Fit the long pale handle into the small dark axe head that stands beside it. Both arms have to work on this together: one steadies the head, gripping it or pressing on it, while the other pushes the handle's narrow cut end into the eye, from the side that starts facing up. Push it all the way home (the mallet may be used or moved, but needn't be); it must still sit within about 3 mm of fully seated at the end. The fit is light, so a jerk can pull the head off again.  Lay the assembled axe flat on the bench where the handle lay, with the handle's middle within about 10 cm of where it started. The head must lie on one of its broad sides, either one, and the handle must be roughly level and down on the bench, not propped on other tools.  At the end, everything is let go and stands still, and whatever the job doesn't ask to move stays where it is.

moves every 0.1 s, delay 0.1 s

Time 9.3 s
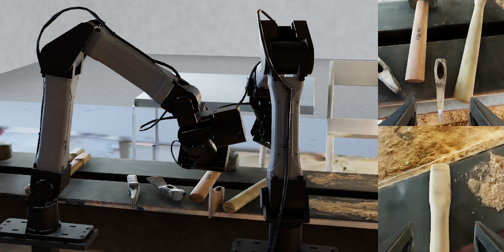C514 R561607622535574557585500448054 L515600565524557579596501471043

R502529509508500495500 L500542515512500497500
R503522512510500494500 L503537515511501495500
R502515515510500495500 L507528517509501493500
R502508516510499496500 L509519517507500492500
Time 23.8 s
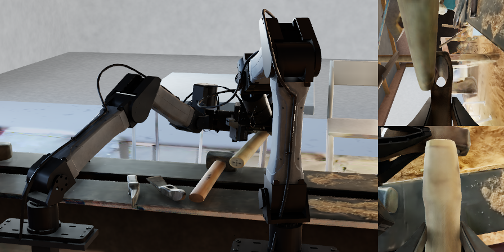C514 R550595617527566570594497466028 L557597645599507491493600498017

R501504497
R501503498
R501503498
R501503498
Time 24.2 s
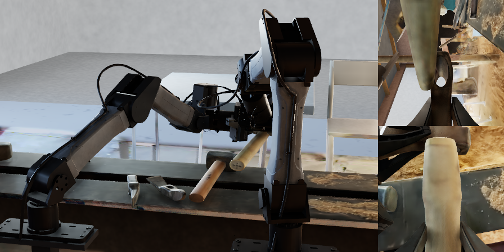C514 R550595617527566570594497466028 L557597645599507490493600498017

R501502499
R501502499
hold
hold
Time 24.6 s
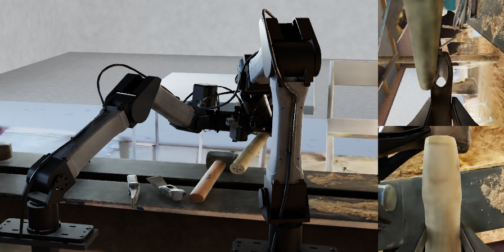C514 R550596617527567569594497466028 L557597645599507490493600498017

hold
L499499501
L499499501
hold
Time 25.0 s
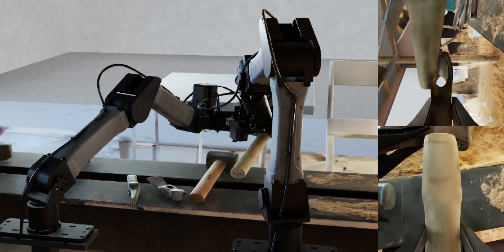C514 R550596616527567569594497466028 L557597645599507490493600499017

R500498501
R500498501
R500498501
R500498501
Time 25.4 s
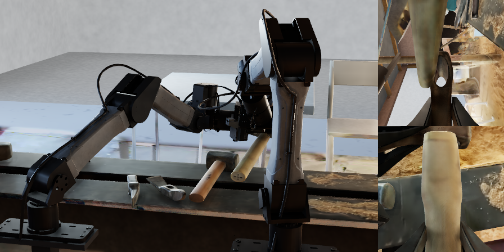C514 R550596616527567569594497466028 L557597645599506490494600499017

R500497502
R499497502 L499502501
R499497502
R499496502
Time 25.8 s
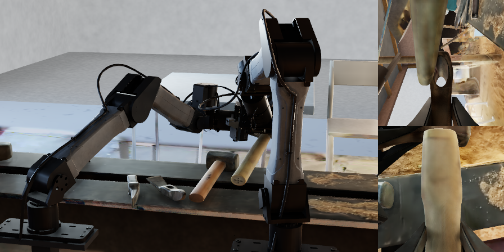C514 R550597616527568568594496466028 L557597645599506490494600499017

R499496503
R499494505503499500490
R496489508505498500490 L501503499
R495487509506498500490 L501503497
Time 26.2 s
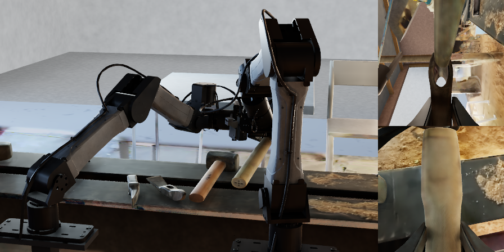C514 R551599614529570565593494465028 L557596646599505491495600501017

R496487509506498500490 L502503497
R497488508505498500490 L502503497
R498489506504499500490 L502502498
R498491505503499500490 L502502498
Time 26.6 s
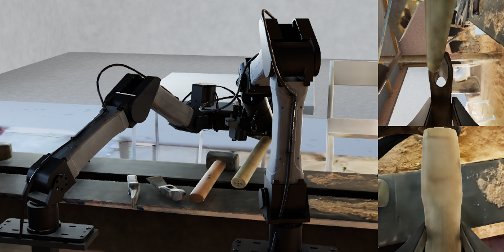C514 R551598615529569567593495465028 L557597646599506491494600500017

R498492504 L501501498
R499493503
R499493503
R499493503
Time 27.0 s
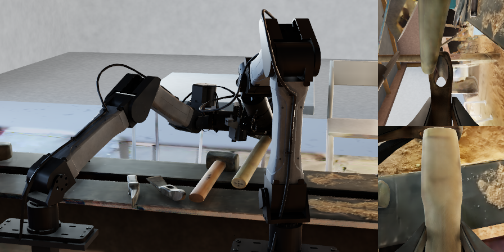C514 R551598616529568567594495465028 L557597646599506491493600499017

R499494502
R499496501
hold
hold
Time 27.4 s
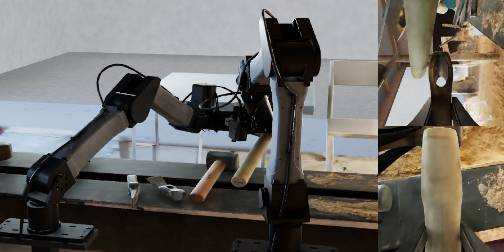C514 R551596617528567568594496465028 L557597646599506491493600499017

hold
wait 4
R498500496
R497500493
R497499491499499499490
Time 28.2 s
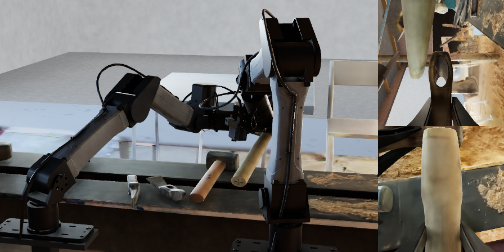C514 R551595617528567569594496465028 L557597646599506491493600499017

R498503491495499501490
R499509491491499504490
R500513492488499506490
R500512494488498507490
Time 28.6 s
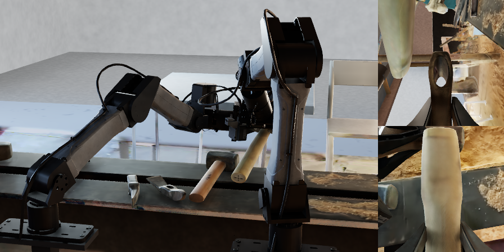C514 R550593615526567569594498467028 L557597646599506491493600499017

R501515493487499508490
R501521492485499508490
R500524493486499506490
R500523494488500505490
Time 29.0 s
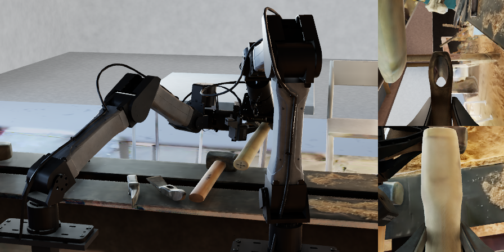C514 R550591616520573566595501469028 L557597646599506491493600499017

R501521496491500503490
R502519498493501502490
R503518498494501501490
R503517498494501501490
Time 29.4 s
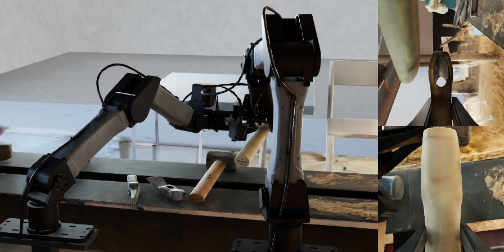C514 R549592615518576563595502470028 L557597646599506491493600499017

R503516498494501501490
R503516498494501501490
R502516497494501501490
R502514496495501501490
